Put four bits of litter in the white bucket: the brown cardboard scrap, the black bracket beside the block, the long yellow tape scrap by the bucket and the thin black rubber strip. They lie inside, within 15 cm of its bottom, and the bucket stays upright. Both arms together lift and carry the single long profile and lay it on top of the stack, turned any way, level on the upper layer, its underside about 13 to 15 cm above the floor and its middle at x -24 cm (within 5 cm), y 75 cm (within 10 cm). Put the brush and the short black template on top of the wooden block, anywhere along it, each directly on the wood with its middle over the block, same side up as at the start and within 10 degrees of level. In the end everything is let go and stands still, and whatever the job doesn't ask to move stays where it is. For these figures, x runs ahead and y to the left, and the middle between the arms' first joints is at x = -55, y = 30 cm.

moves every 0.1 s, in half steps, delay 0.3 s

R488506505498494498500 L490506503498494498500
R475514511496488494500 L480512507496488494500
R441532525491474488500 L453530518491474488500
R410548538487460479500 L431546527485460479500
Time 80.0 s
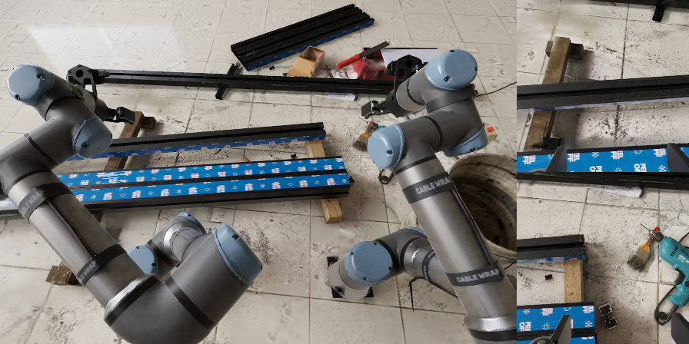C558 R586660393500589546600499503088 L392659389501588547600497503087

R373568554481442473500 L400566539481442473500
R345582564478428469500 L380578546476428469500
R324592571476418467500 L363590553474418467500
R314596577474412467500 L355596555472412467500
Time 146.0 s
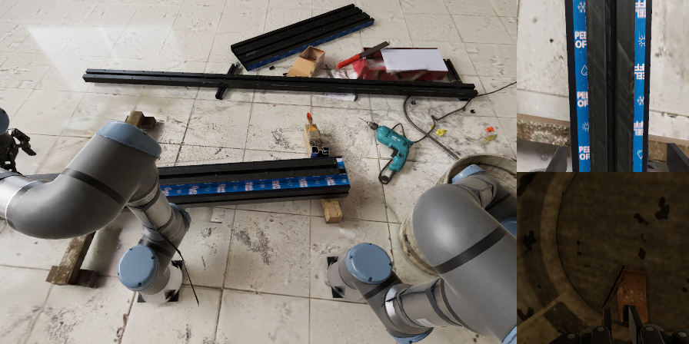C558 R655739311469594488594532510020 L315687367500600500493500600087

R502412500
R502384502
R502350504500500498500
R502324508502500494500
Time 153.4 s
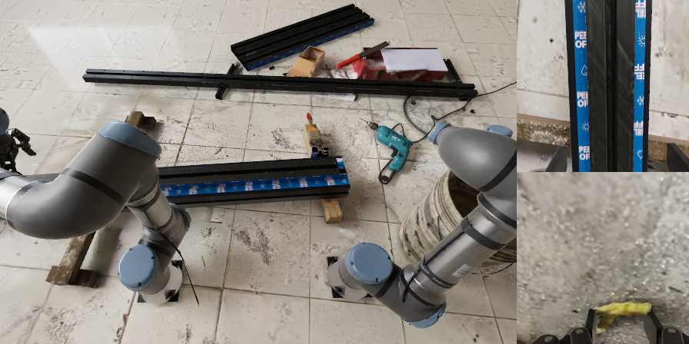C558 R697757365505593463599500515046 L315687367500600500493500600087

R490350572
R490350574
R490354572
R491380560
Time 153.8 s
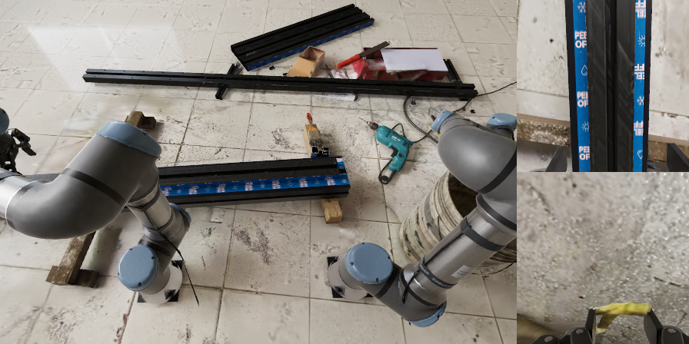C558 R696746370505593463599500515046 L315687367500600500493500600087

R494404548
R494434532
R497458520
R497476512
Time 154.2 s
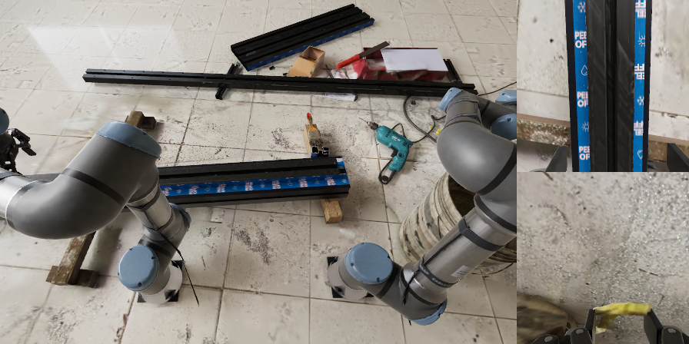C558 R695730379505593463599500515046 L315687367500600500493500600087

R498486506
R500492504
R500494502
hold
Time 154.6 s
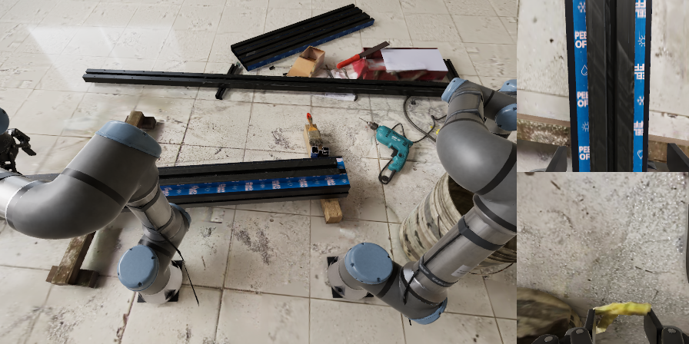C558 R695724381505593463599500515046 L315687367500600500493500600087

hold
hold
hold
hold
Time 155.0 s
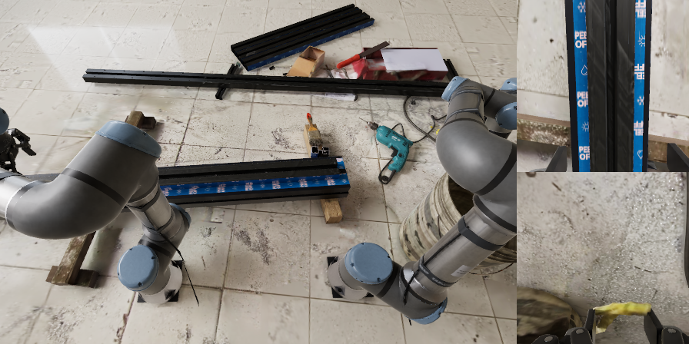C558 R695723382506593463599500515046 L315687367500600500493500600087

hold
R500488500
R500474500
R502434502
R502398504
R504354506
R504322506
R504298508
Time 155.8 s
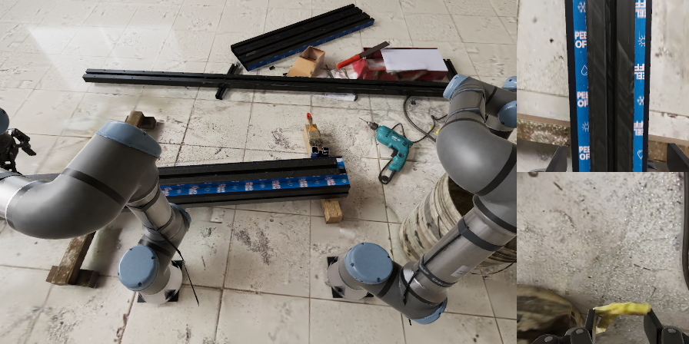C558 R695720382506593463599500515046 L315687367500600500493500600087

R504286508
R504278508504498502490
R501274510506498504490
R492280502513492511490
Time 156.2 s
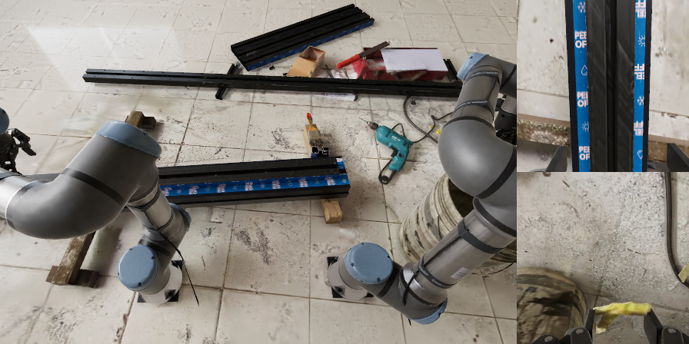C558 R696700383506593463599500515046 L315687367500600500493500600087

R484286493519488517490
R462316464529480521490
R441344437537474526490
R415392396541472528490
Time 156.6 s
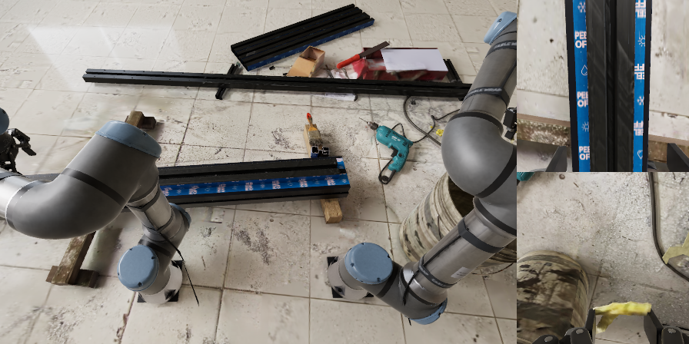C558 R696673384505594466599501517046 L315687367500600500493500600087

R397430363543472526490
R384472338539474522490
R379502322535478520490
R377530316529480515490
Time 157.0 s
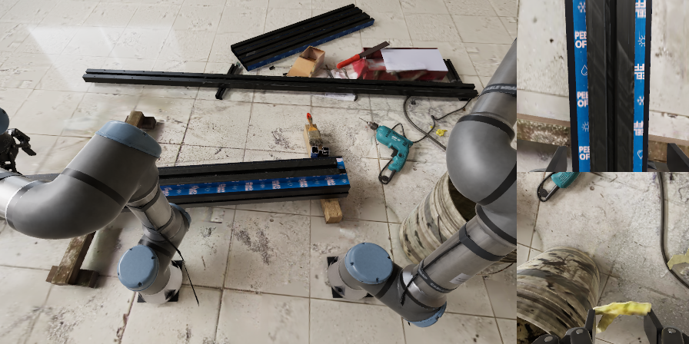C558 R690654378497598479596508527046 L315687367500600500493500600087

R377548312527484513490
R385578322523486513490
R392600332521488515490
R407634357519490517490
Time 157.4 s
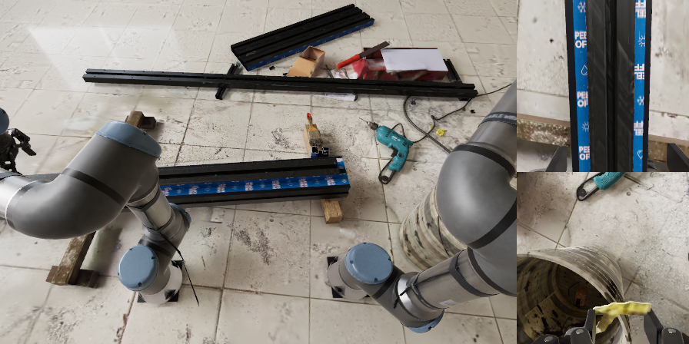C558 R676652357490599494592512538046 L315687367500600500493500600087

R422662380517492517490
R440688411515494519490
R457708434513496519490
R470716456511498519490
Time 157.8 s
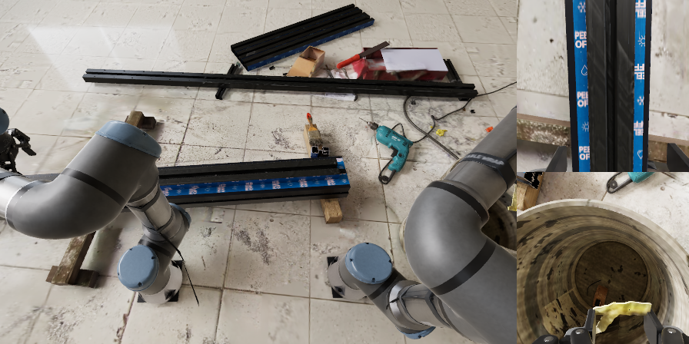C558 R663663337484599502589514544046 L315687367500600500493500600087

R479720471507500518490
R487714481505500516490
R491710490503500512490
R494692494503500510490
